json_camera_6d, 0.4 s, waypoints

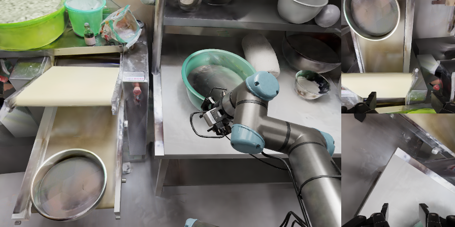R 132 33 811, -30 32 90, -48 -87 16, 52. L -443 -49 520, -15 12 98, -99 0 -15, 87. Camera 875, 11 -58 -81
{"right": {"position": [0.132, 0.033, 0.811], "rotation": [-0.828, 0.381, -0.411, -0.476, -0.866, 0.155], "gripper": 0.052}, "left": {"position": [-0.443, -0.049, 0.520], "rotation": [0.022, 0.993, -0.116, -0.989, 0.005, -0.149], "gripper": 0.087}}

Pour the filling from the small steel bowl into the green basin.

{"right": {"position": [0.007, 0.131, 0.731], "rotation": [-0.436, 0.695, -0.571, -0.781, -0.608, -0.144], "gripper": 0.052}, "left": {"position": [-0.443, -0.049, 0.520], "rotation": [0.022, 0.993, -0.116, -0.989, 0.005, -0.149], "gripper": 0.087}}
